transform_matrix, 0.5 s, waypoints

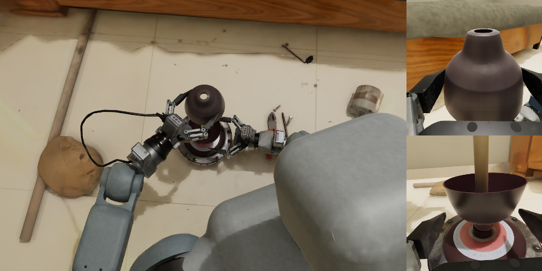R 350 24 118, 50 86 -11, 87 -50 0, 100. L 366 43 415, 47 -88 -11, -88 -47 1, 92. Camera 53 156 1364, 23 -8 -97, -34 -94 0
right matrix: 0.056 0.866 0.497 0.350 0.098 -0.500 0.860 0.024 0.994 0.001 -0.113 0.118; gripper: 0.100
left matrix: 0.058 -0.883 0.466 0.366 -0.091 -0.469 -0.878 0.043 0.994 0.009 -0.107 0.415; gripper: 0.092

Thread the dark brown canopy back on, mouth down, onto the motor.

right matrix: 0.053 0.864 0.501 0.363 0.095 -0.503 0.859 0.043 0.994 0.003 -0.109 0.122; gripper: 0.101
left matrix: 0.058 -0.883 0.465 0.366 -0.091 -0.469 -0.879 0.043 0.994 0.009 -0.108 0.415; gripper: 0.078
